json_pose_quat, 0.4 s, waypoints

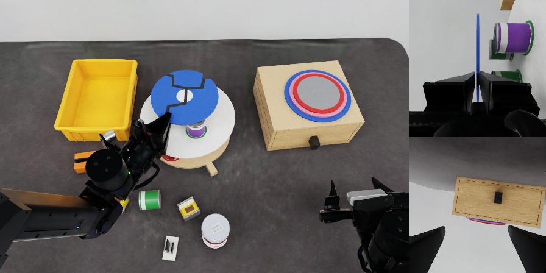R 263 -315 100, 92 -5 -38, 0 99 -15, 80. L 390 75 169, 87 -50 1, 1 -1 -100, 4. Camera 6 -3 734, 51 0 -86, -1 -100 -1
{"right": {"position": [0.263, -0.315, 0.100], "rotation": [0.555, -0.041, 0.828, -0.060], "gripper": 0.080}, "left": {"position": [0.390, 0.075, 0.169], "rotation": [0.354, -0.353, 0.608, -0.616], "gripper": 0.004}}

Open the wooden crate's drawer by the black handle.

{"right": {"position": [0.380, -0.276, 0.073], "rotation": [0.418, -0.048, 0.907, 0.020], "gripper": 0.055}, "left": {"position": [0.451, 0.179, 0.185], "rotation": [0.360, -0.493, 0.636, -0.472], "gripper": 0.000}}
